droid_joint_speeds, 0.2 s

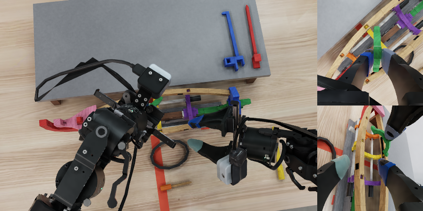R joints 21 46 -64 72 -20 -4 49, 255 -66 123, 33 88 -34, 68 3 73, 42. L joints -21 -13 37 93 -22 -3 67, 310 10 138, 37 -33 -87, -66 -75 0, 10. Camera 130 14 824, 26 -3 -97, -12 -99 0

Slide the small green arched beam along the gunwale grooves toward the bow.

[0.06, -0.14, -0.03, -0.18, -0.09, -0.06, 0.06, 0.59, 0.00, 0.00, 0.00, 0.00, 0.00, 0.00, 0.00, 1.00]
